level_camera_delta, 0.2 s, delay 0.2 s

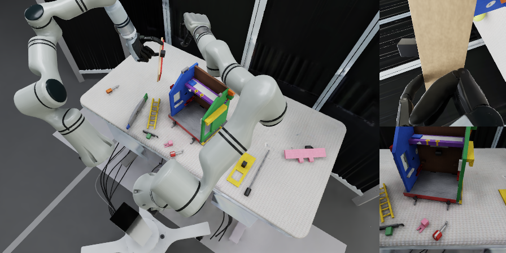R -26 569 757, -64 76 14, -11 -27 96, 30, tips -17 96 111, -33 122 134, -29 87 77, -41 86 60, -60 81 54. L -123 673 833, 91 17 37, -26 94 21, 61, tips 21 85 123, 43 134 141, 36 84 80, 48 85 63, 64 81 53. Camera 976, 0 83 55, 100 0 0

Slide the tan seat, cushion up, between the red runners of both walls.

R485497505504501494508t500500500i500500500m500500500 L525475499497495490454t500500500i500500500l500500500
